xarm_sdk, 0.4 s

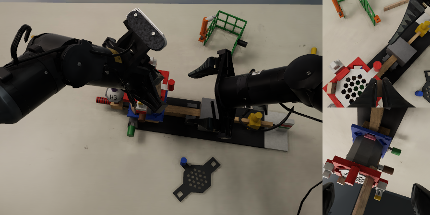R 275 -56 186, 25 68 -69, -96 5 -29, 90. L 294 25 235, 37 -53 -77, -82 -57 0, 7. Camera -4 23 705, 44 -2 -90, -1 -100 1
right.set_servo_cartesian([274.7, -55.8, 186.4, -157.4, 41.2, -77.7])
right.set_gripper_position(764)
left.set_servo_cartesian([294.1, 24.9, 235.1, 180.0, -40.0, -55.0])
left.set_gripper_position(58)

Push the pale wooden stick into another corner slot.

right.set_servo_cartesian([274.6, -55.8, 186.3, -157.3, 41.1, -77.6])
right.set_gripper_position(763)
left.set_servo_cartesian([296.1, 25.6, 191.9, 179.3, -40.1, -54.1])
left.set_gripper_position(0)
